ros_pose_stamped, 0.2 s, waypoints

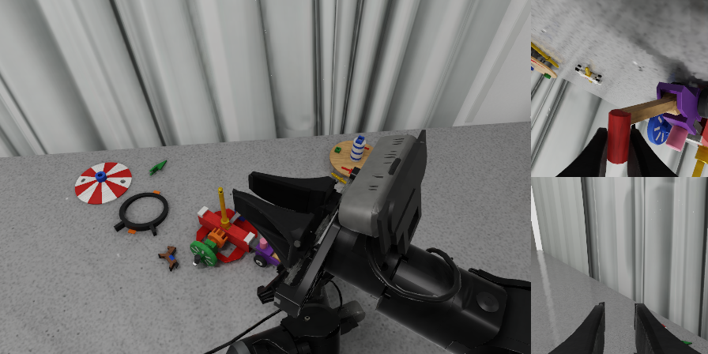R 207 -42 399, 60 80 2, 80 -60 -5, 19. L 320 -120 85, 84 -10 -53, -15 91 -39, 12. Camera 2 -30 654, 66 -7 -75, -10 -99 0
right_pose: {position: {x: 0.2066, y: -0.0423, z: 0.3987}, orientation: {x: -0.633, y: -0.296, z: -0.633, w: 0.334}}
right_gripper: {position: 0.0188}
left_pose: {position: {x: 0.3202, y: -0.1197, z: 0.0848}, orientation: {x: -0.162, y: 0.860, z: -0.143, w: 0.462}}
left_gripper: {position: 0.0123}

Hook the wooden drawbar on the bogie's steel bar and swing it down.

right_pose: {position: {x: 0.2065, y: -0.0424, z: 0.3989}, orientation: {x: -0.633, y: -0.296, z: -0.633, w: 0.333}}
right_gripper: {position: 0.0189}
left_pose: {position: {x: 0.3174, y: -0.1229, z: 0.0819}, orientation: {x: -0.127, y: 0.860, z: -0.126, w: 0.478}}
left_gripper: {position: 0.0099}
